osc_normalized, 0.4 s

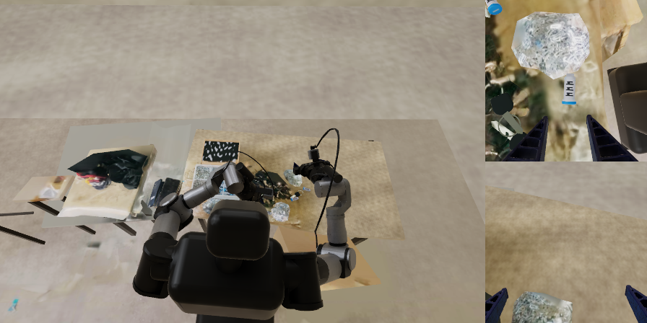R 540 -309 129, 78 23 -58, 30 -95 2, 103. L 319 -114 63, -11 -53 -84, -99 13 4, 37. Camera -103 -42 1246, 48 3 -87, 7 -100 1

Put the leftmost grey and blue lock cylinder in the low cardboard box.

[0.000, 0.000, 0.000, 0.000, 0.000, 0.000, -1.00, -0.013, -0.018, -0.010, 0.001, 0.004, -0.016, 0.30]
